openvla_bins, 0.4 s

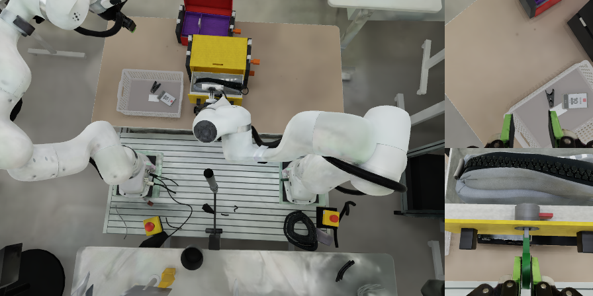R -34 -160 1055, 4 -35 93, 100 7 -2, 9. L -350 -451 951, 15 1 99, 83 55 -13, 36. Camera 1164, 0 -22 -98

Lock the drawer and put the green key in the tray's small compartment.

128 122 129 128 127 128 0 128 128 128 128 128 128 113
